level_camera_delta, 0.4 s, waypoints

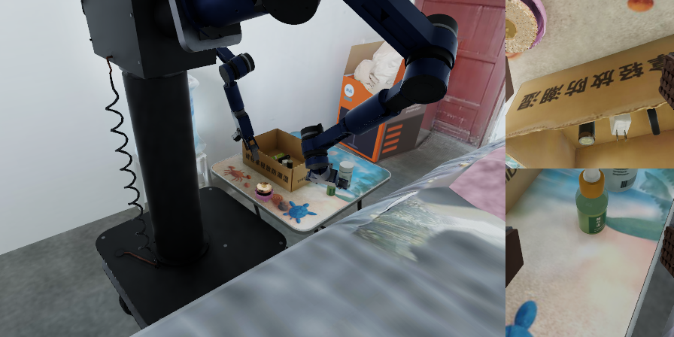R 262 688 1008, 29 67 68, 92 1 -40, 73. L -1 647 1143, 26 96 9, -34 1 94, 74. Camera 786, 0 53 85, 100 0 0

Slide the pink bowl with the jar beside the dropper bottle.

R498500502500500500502 L488483524501500500501
